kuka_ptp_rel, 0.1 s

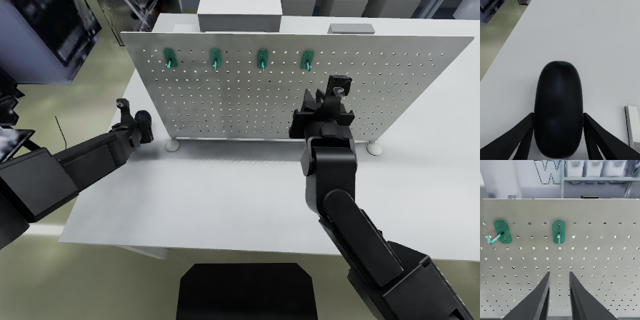R joints -5 10 33 -115 6 -36 32, 551 -126 310, 100 -4 -6, -4 -100 0, 20. L joints 37 -36 -65 57 74 24 -5, 680 362 48, 78 11 -62, 14 -99 0, 53. Torso joints 23. Base. Camera 216 24 622, 50 0 -86, -1 -100 0

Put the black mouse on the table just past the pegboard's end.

R: PTP_REL {A1 0.00, A2 0.00, A3 0.12, A4 -0.16, A5 0.11, A6 0.00, A7 0.00}
L: PTP_REL {A1 1.17, A2 2.47, A3 0.33, A4 -4.70, A5 0.21, A6 -0.44, A7 0.46}
L: GRIP(43.4)
SET_base({forward 0.0, left 0.0, turn_left -0.06})
